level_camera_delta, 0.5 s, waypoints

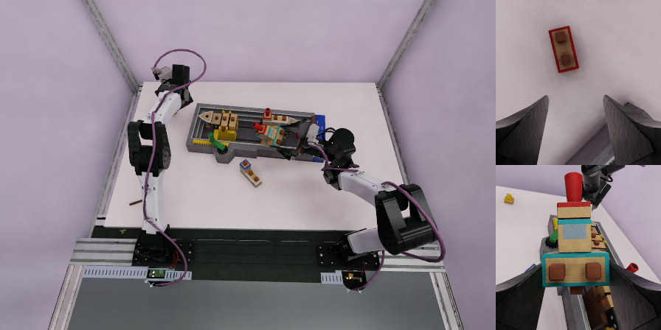R 81 703 485, -94 -9 33, 34 -36 87, 63. L -312 843 746, -47 67 58, 79 1 62, 61. Camera 935, -1 88 48, 100 2 0

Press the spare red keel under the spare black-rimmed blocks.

R500498499500500500459 L479523512501480502501
